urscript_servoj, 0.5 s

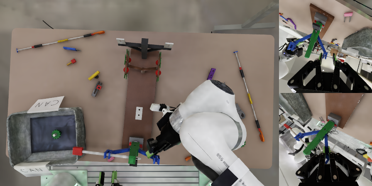R joints 33 -4 -3 -130 50 94 2, 255 -34 180, -66 52 -55, -7 -77 -64, 14. L joints -38 -69 -54 -169 10 133 82, 190 117 201, 86 1 -51, -18 94 -29, 44. Camera 455 -8 852, 2 2 -100, -1 -100 -2
servoj([0.5734, -0.0747, -0.0495, -2.2716, 0.8796, 1.6397, 0.0340]) # right
rq_move(215) # right
servoj([-0.6673, -1.2096, -0.9364, -2.9487, 0.1823, 2.3190, 1.4310]) # left
rq_move(126) # left

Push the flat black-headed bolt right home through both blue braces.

rq_move(254) # right
servoj([-0.6839, -1.2059, -1.2211, -2.9903, 0.3388, 2.4003, 1.3214]) # left
rq_move(125) # left
